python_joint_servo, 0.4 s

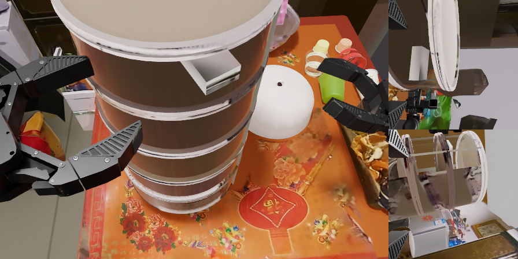R joints -14 -43 -4 -93 -64 18 68, 512 -218 351, 29 92 27, 95 -25 -17, 108. L joints 16 86 41 -142 103 20 -6, 388 82 496, 53 -84 -9, -84 -54 -1, 107. Camera 157 25 762, 54 -4 -84, -8 -100 0
right.servo_j([-0.241, -0.753, -0.063, -1.618, -1.120, 0.317, 1.189])
right.gripper.move(0.108)
left.servo_j([0.280, 1.493, 0.718, -2.486, 1.789, 0.356, -0.104])
left.gripper.move(0.107)

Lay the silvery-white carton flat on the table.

left.servo_j([0.410, 1.864, 0.643, -2.353, 1.828, 0.020, -0.152])
